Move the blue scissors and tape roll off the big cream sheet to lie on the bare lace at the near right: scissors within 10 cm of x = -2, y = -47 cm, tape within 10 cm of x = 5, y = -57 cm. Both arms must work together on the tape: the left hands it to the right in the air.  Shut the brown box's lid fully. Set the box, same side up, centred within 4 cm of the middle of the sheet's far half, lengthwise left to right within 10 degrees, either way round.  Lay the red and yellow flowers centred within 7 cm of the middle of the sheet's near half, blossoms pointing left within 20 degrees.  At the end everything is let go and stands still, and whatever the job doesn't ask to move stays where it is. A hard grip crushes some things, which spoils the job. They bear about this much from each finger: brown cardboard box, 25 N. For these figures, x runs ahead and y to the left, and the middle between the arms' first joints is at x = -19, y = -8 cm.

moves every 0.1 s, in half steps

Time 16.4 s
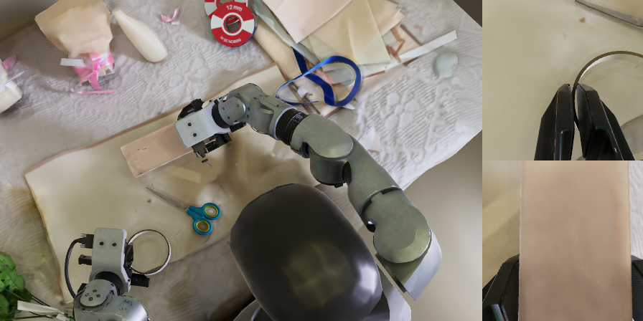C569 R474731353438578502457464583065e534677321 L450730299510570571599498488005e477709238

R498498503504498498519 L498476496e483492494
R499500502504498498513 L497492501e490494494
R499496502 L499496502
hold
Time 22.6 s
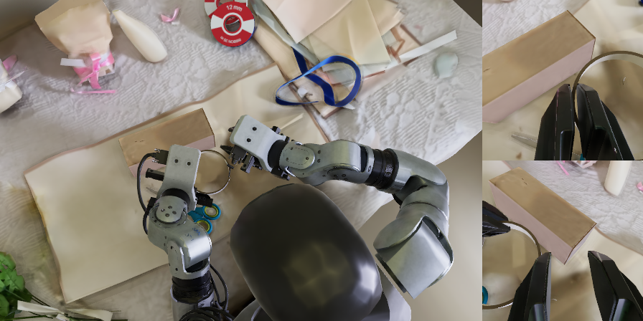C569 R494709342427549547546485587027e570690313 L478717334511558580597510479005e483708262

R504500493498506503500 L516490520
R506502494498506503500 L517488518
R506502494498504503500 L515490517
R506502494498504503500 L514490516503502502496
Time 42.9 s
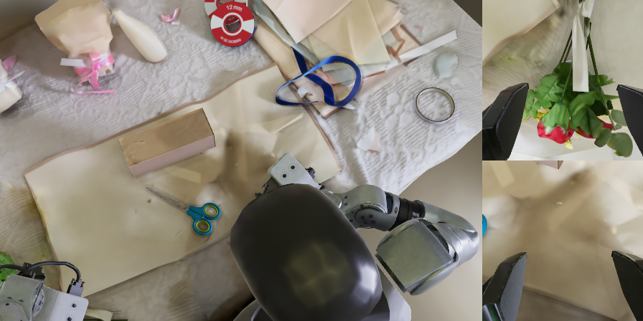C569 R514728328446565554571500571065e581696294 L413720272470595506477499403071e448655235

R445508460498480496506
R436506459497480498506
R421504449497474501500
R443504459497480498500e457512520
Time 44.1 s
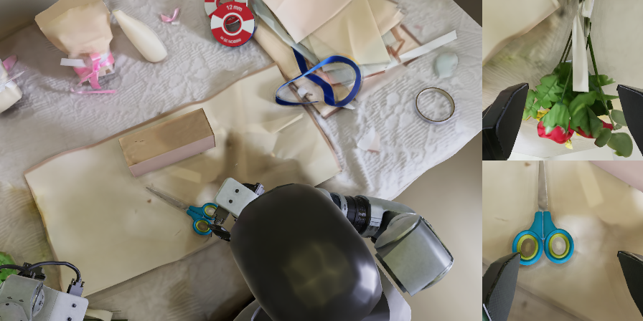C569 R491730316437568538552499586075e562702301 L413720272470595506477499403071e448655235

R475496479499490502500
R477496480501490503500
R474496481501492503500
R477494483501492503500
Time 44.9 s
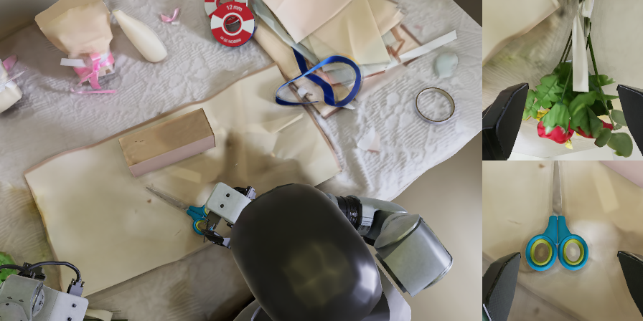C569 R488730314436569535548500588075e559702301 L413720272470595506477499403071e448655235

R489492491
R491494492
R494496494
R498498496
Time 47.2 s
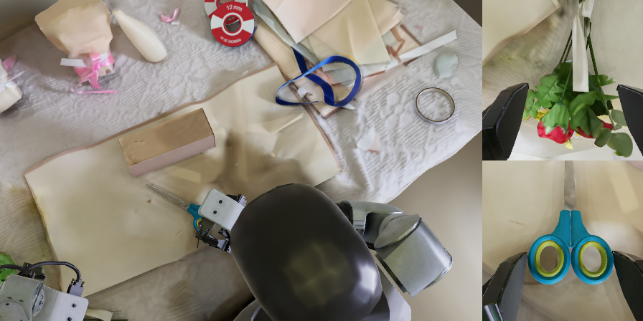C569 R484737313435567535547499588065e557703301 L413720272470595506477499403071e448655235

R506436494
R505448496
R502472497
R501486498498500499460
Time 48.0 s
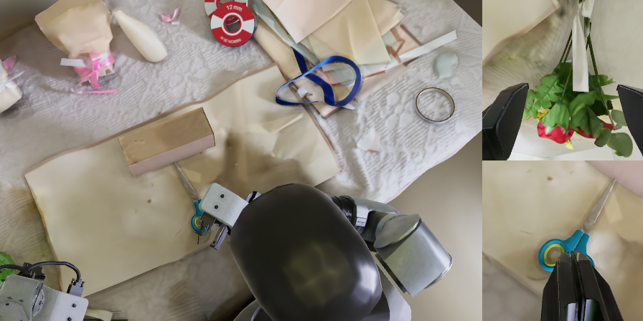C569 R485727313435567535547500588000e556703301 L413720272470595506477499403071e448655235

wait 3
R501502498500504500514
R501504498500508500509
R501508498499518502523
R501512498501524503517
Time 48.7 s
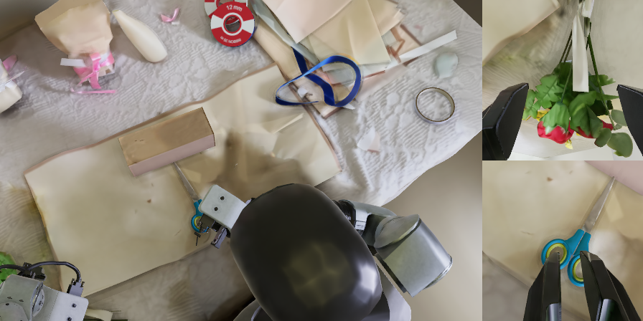C569 R485727312436567537550500586014e555704300 L413720272470595506477499403071e448655235

R502516501502528501529
R503516502504528500520
R503516502504528500529
R504516500504530500520
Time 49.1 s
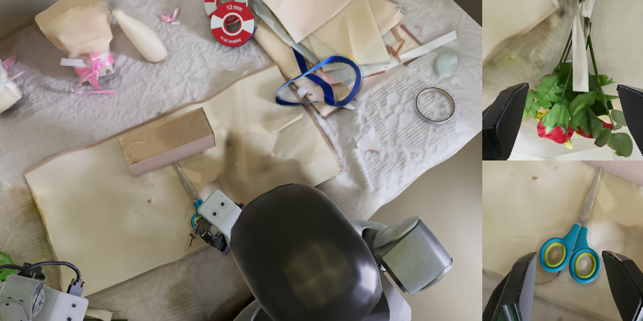C569 R485730312443566549565500576054e554706293 L413720272470595506477499403071e448655235

R503520502502528501527
R502522501502526501518
R503518502503516499511
R500516500503510499506
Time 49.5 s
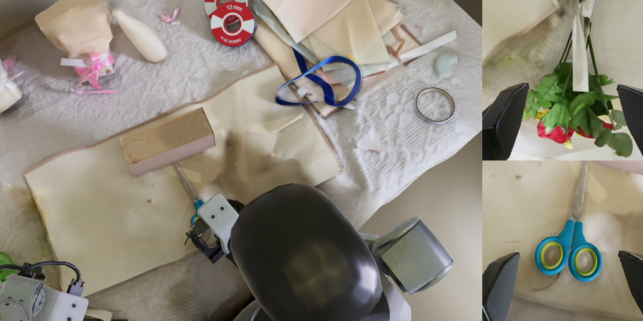C569 R485732312449565557575500567077e552707289 L413720272470595506477499403071e448655235

R500516500
R498520499
R497520498
R497520501500502500500
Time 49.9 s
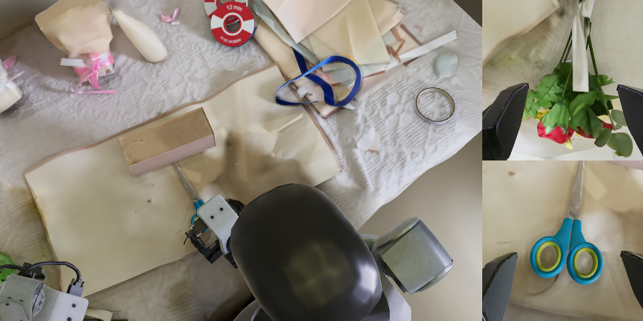C569 R485735313451565558576499565080e552707289 L413720272470595506477499403071e448655235

R498514499
R499508497
R499504494
R499502494
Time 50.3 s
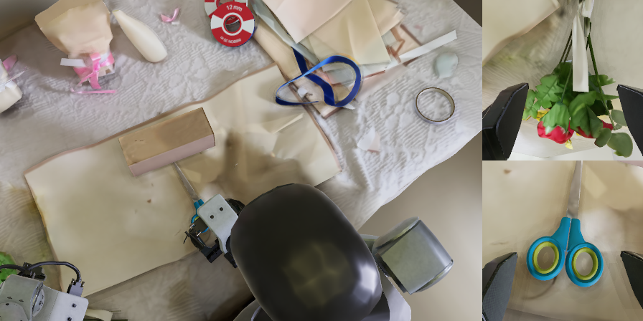C569 R485736314451565559577499564080e552707288 L413720272470595506477499403071e448655235

R499502494
R499502494
R499502497
hold
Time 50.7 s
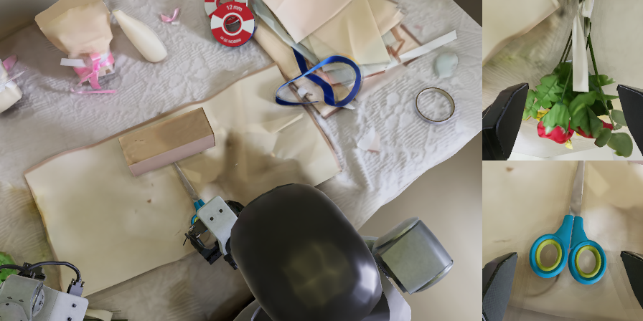C569 R485737313451565558576499564080e552707288 L413720272470595506477499403071e448655235

hold
hold
R500506500
R499512502
R498516503
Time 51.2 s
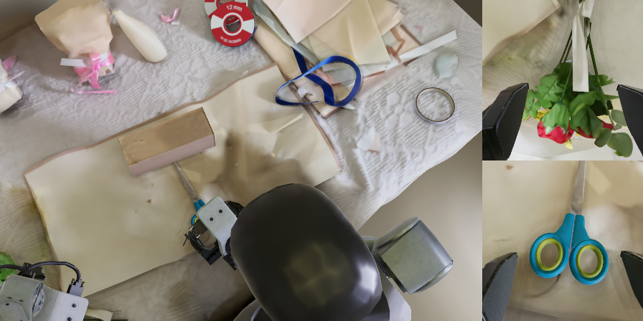C569 R485738313451565558576499565080e552707288 L413720272470595506477499403071e448655235

R498512503
R498510503
R498510503
R498506503
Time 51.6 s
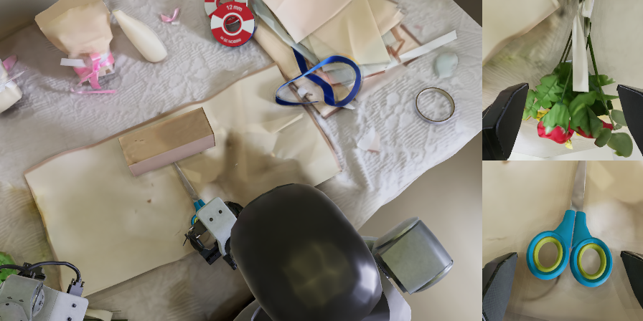C569 R485740314451565558577500564080e552707288 L413720272470595506477499403071e448655235

R499504502
hold
hold
hold
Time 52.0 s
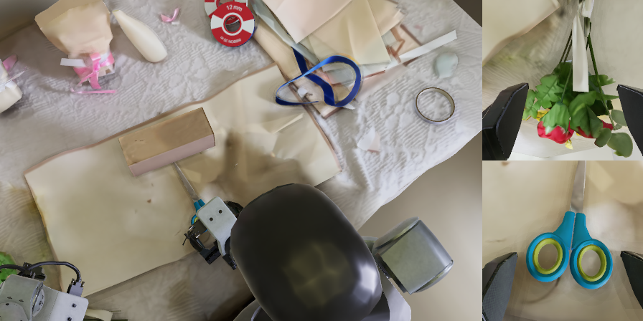C569 R484740314451564559577500564080e552707288 L413720272470595506477499403071e448655235

R500504500501498498460
R500504500501500498460
R501504498498500499460
R503504499498500499460
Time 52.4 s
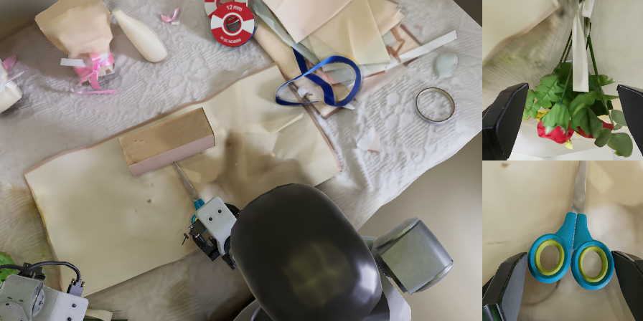C569 R484740314451564559577500564064e552707288 L413720272470595506477499403071e448655235

R501502498498498499460
R503502499498500499460
hold
hold
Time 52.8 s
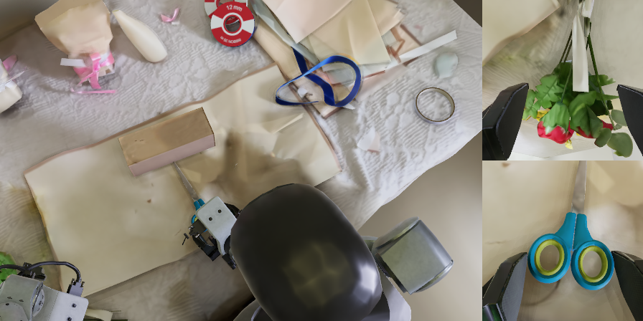C569 R484740314451564559577500564064e552707288 L413720272470595506477499403071e448655235

hold
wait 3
R501496498
R502492497
R508466495
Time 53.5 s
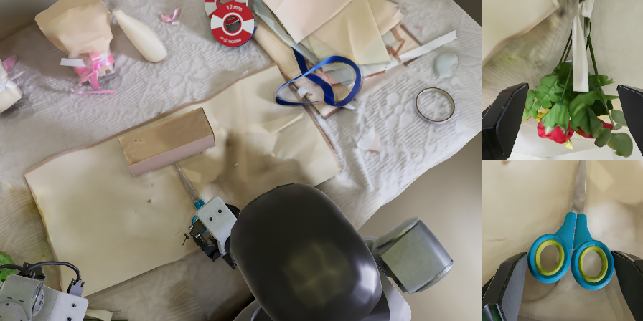C569 R485739313452566558576499565064e552707288 L413720272470595506477499403071e448655235

R509440496
R507424500
R504424500503500507490
R499448502503500507490
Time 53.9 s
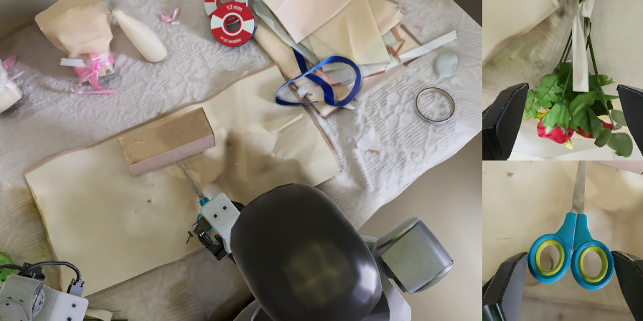C569 R488731312452567557576498565064e552707288 L413720272470595506477499403071e448655235

R495468504503500507490
R492482505503502507490
R492484505503502507490
R492484505503502507490
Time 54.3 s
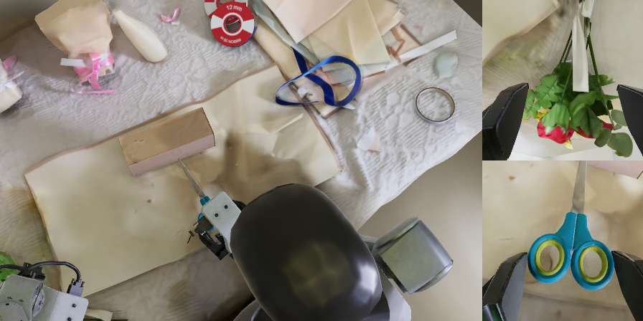C569 R488729312452566557576498565064e552707288 L413720272470595506477499403071e448655235

R492486505503502507490
R492488505
R493492503
R496494502
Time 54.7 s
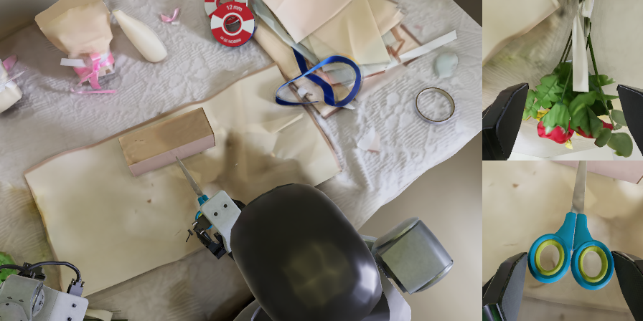C569 R487728313451565558576500565064e552707288 L413720272470595506477499403071e448655235

hold
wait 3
R520502506500506500490
R539502513500512500490
R564504519500518500490
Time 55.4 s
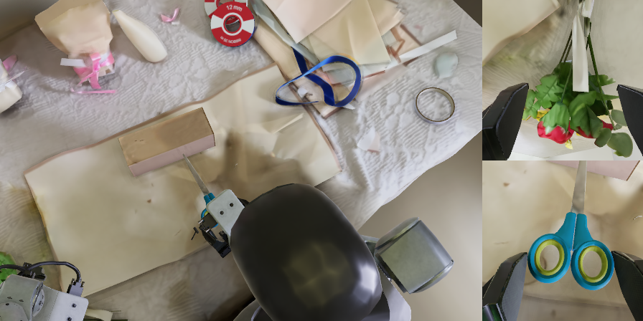C569 R491728314453565560579500562064e555707287 L413720272470595506477499403071e448655235

R577502525500522500490
R580502527500524500490
R578500526499526502490
R580502527499526502490
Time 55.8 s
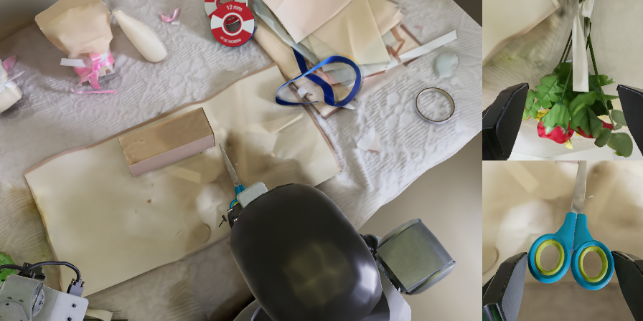C569 R503729317461565565585499552064e564707285 L413720272470595506477499403071e448655235

R582502528502526501490
R582502528502524501490
R580502527501524503490
R582502528501524503490
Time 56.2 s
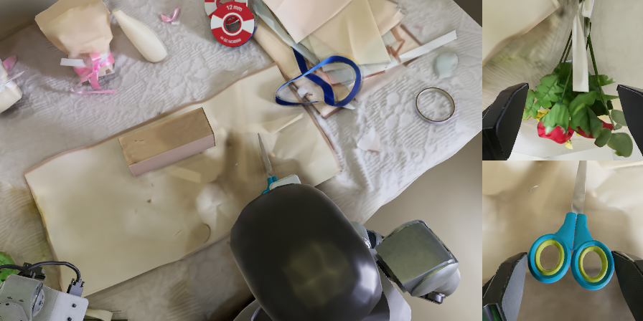C569 R519730322472565571593499537064e575703281 L413720272470595506477499403071e448655235

R580500530502526501490
R582500531502526501490
R582502528502524501490
R584504528502524501490
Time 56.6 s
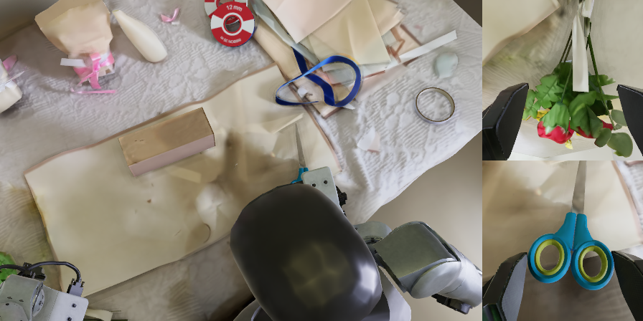C569 R531730326481565574597499525064e583698277 L413720272470595506477499403071e448655235

R584502528502526501490
R585502531500526500490
R586504529500526500490 L496514502
R590506529498526499490 L492530505500498500500
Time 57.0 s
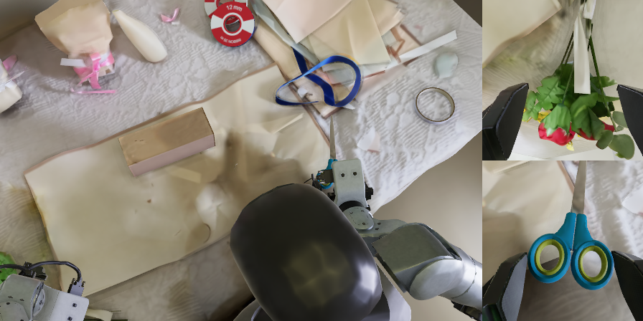C569 R544730330491564576599500511064e589693274 L413721272471595506476499403071e448655236

R592506528501526498490 L488540504499496502500
R592506528501524498490 L482542503
R594508527501524498490 L480544502
R594508527499524497490 L478544500
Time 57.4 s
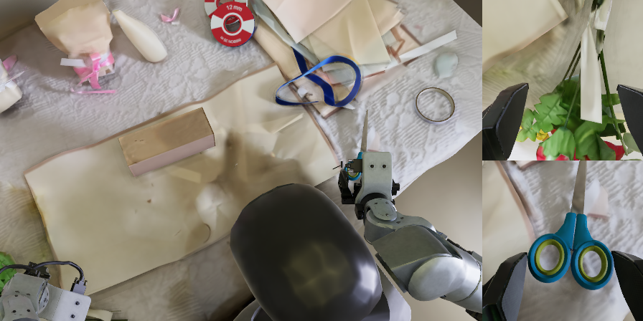C569 R558732334502564577600501497064e592688270 L411729274471596505477498403071e446658241

R590522527499520497490 L478540498
R586536524499516497490 L477534499
R570534516500510496490 L482524498
R551528509500508496490 L489510498502496501460
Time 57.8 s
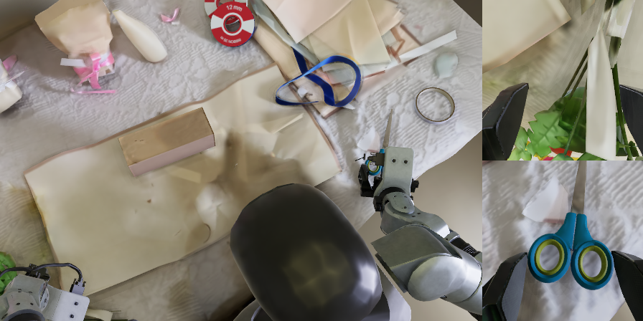C569 R570737338508565576599503488064e593687270 L408736274470595505477498403064e445662245

R536522506500504496490 L493502496500496500460
R528514504499502494490 L497500498500498500460
R522508502 L496500495500498500461
R517502499500502496514 L499500494500498500471
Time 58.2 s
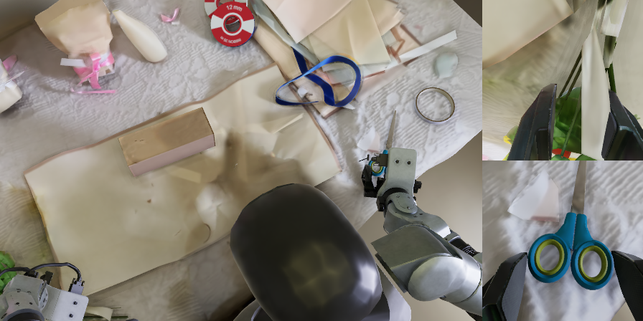C569 R572740339508565576599503487064e592688269 L408736274470595506478499403025e445662246

R516500501500502496513 L499500494500498500475
R516500501500502496511 L499500494500498500475
R516500501499500494500 L498500496500500500475
R514500500
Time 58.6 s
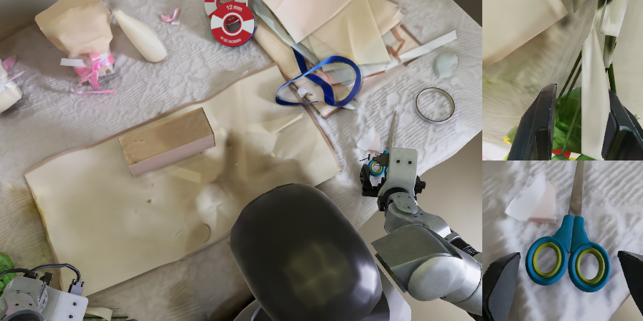C569 R573739339509564576599502487075e592688270 L408736274470595506478499402025e445662245

R511500498
R508502498
R504500500
R502500501
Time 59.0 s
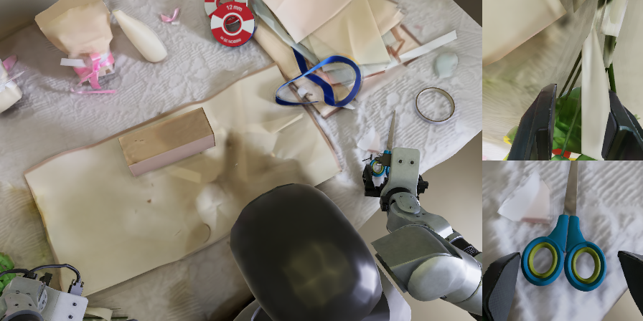C569 R574739339510565576599500487075e593687269 L408736274471595506478499402025e445662245

hold
hold
L499490494
L498482489
L498454489
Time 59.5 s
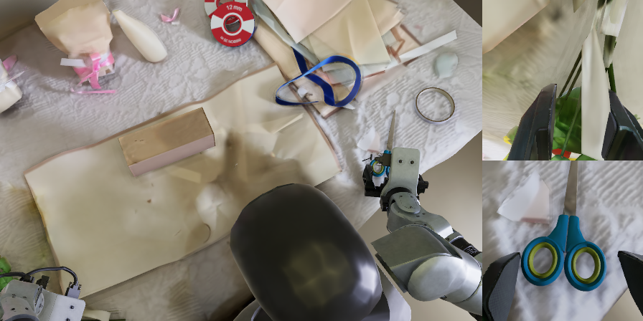C569 R574739339510565576599500487075e593687269 L407734272470595506479499402025e445661244

L500434493
L502446497
R500480500 L508462503
R500462500 L507466507
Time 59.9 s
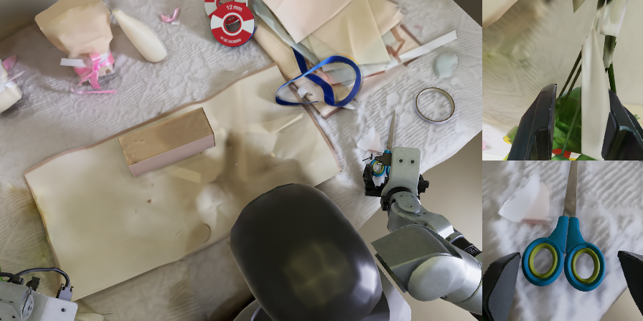C569 R574739339510565576599500487075e593687269 L407726270471595505479499402025e446657240

R497442498 L502470508
R493440496 L504486509
R492444495 L502496508
R493454496 L502496508
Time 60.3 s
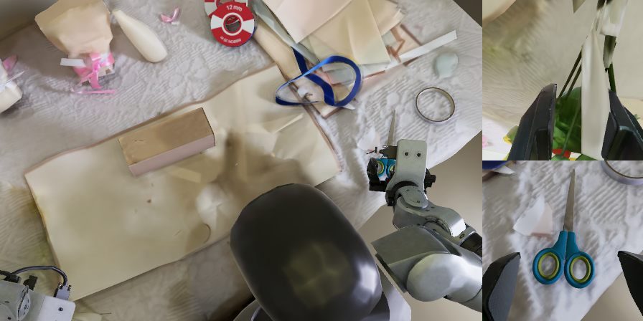C569 R574728338510564576599500487075e596681269 L407722270471595505479498402025e447656239

R495462497 L502496508
R497476498 L501496510
R498482496500502500494 L500496507
R500484496500502500494 L498498506
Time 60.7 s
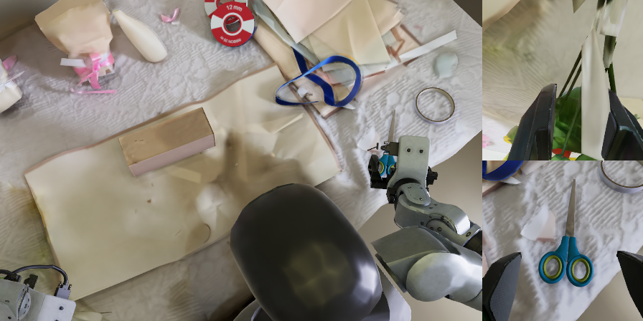C569 R573724338510564576599501487074e597679269 L407722271471595505478499402025e447656239

R499484494e510482504 L500498504
R499486494e508482505
R498486496
R497488493
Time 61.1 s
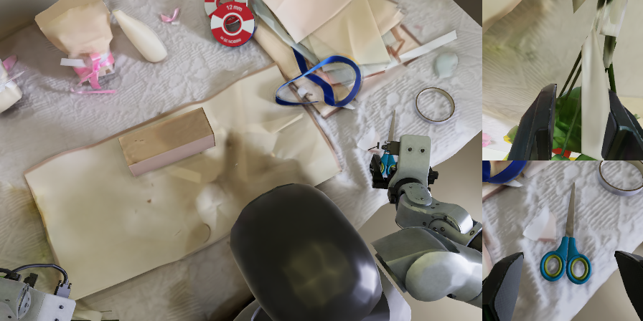C569 R573722337510564576599500487070e598677270 L407722271470595506478499402025e447656239

R498486496
R501488498
R502494501
hold
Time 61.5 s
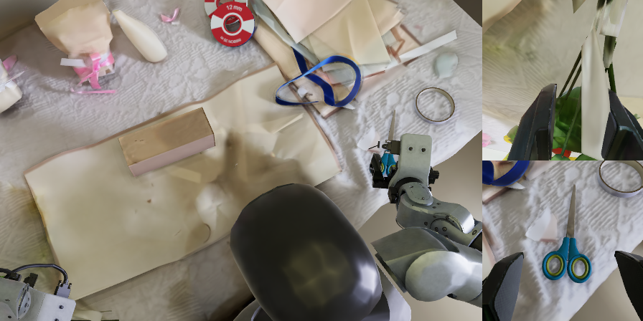C569 R572720337510564576599501487070e599676270 L407722271470595506478499402025e447656239

hold
hold
L515502510500492500490
L529502521500484500490
L553502539501472498490
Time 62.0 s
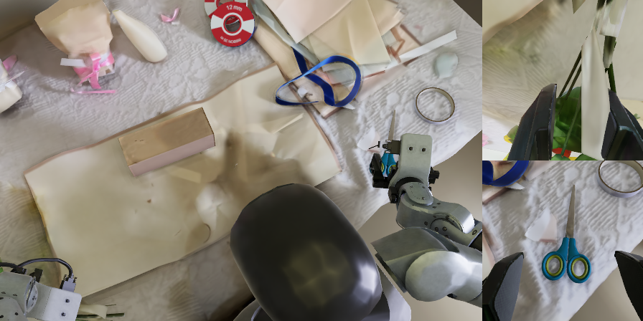C569 R572720337510564576599501487070e599676270 L410722273469595503483498401025e447656239

L564502545501464498490
L560504540501468498490
L563504543501468498490
L565502544500466500490
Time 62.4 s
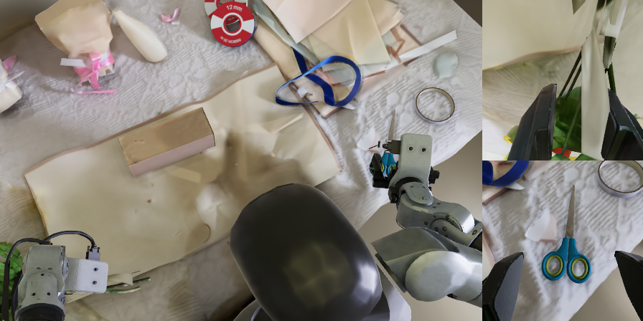C569 R573720337510564576599501487070e599676270 L420723281469595497503498400025e446656242

L560502540503468499490
L559500538503468499490
L561498539502470501490
L569498544500472500490
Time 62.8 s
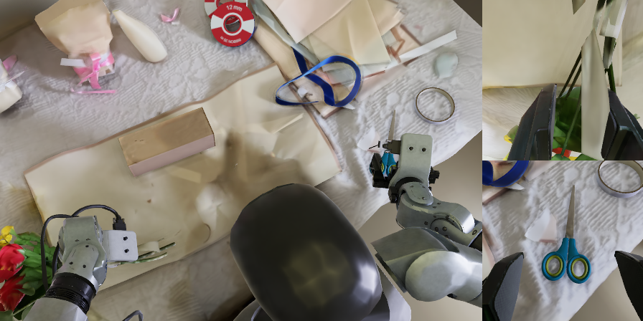C569 R573720337510564576599501487070e599676270 L430723287470595493518498402025e445658250

L567496543500470500490
L566496545502472501490
L567496548502472501490
L544496531502480501490
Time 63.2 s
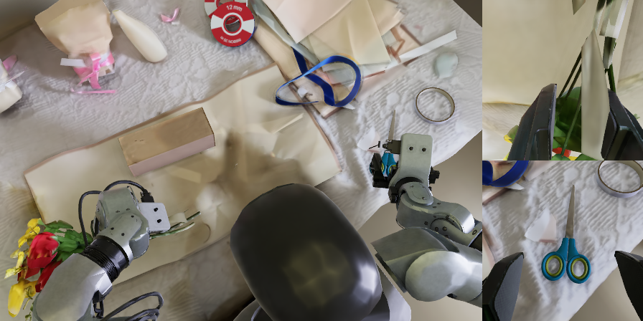C569 R573720337510564576599501487070e599676270 L443724296471595488532498405025e447661263

L543496532503482499490
L547496537502480501490
L568500550502482501490
L542498534503484502490
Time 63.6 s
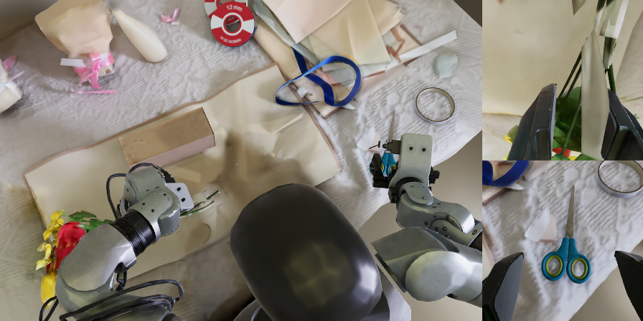C569 R573720337510564576599501487070e599676270 L454724303473595485542497409025e453664275

L541498533503486502490
L546502539502488501490
L564506548502492501490
L540500535503490502490
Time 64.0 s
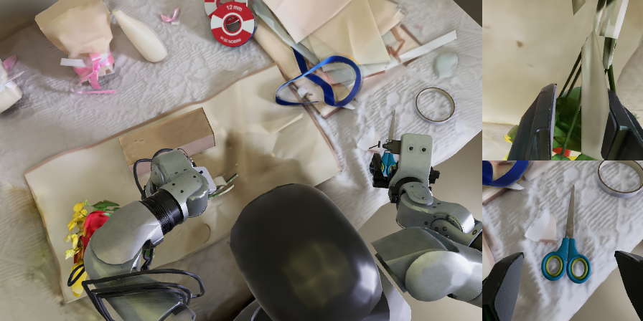C569 R573720337510564576599501487070e599676270 L462726309474595483547497412025e460666282

L540500535503490502490
L547502542502490501490
L564504553502492501490e578502545
L536500537503492502490e554494530
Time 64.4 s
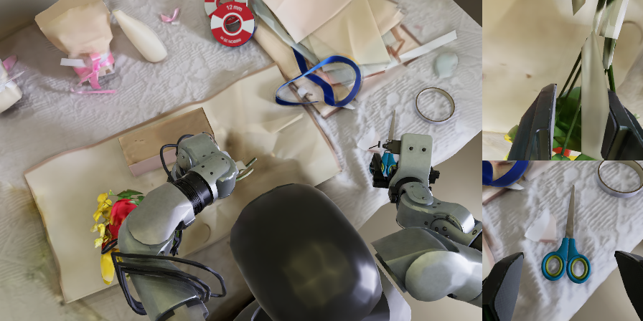C569 R573720337510564576599501487070e599676270 L474727316475595482551497414025e472669290

L527518532501492503490
L530536531501492503490
L530534531
L501526517502496504490
